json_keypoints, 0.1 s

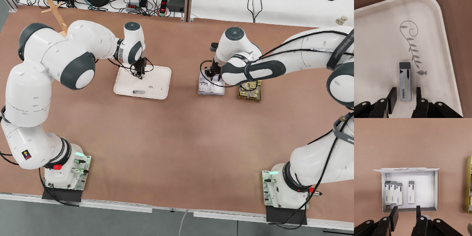R 461 -168 124, 12 0 -99, 2 -100 1, 33. L 517 243 17, -1 0 -100, 96 -27 -1, 34. Camera -210 -8 1085, 41 2 -91, 9 -100 2
{"right": {"points": [447.2, -167.3, 242.8, 460.5, -141.0, 123.4, 461.7, -194.4, 123.8]}, "left": {"points": [518.6, 243.3, 136.8, 543.3, 235.7, 16.5, 491.2, 250.4, 17.1]}}

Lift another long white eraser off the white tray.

{"right": {"points": [447.1, -167.2, 242.8, 460.4, -140.7, 123.5, 461.7, -194.4, 123.8]}, "left": {"points": [517.7, 243.6, 139.8, 542.3, 235.6, 19.5, 490.1, 250.2, 20.1]}}
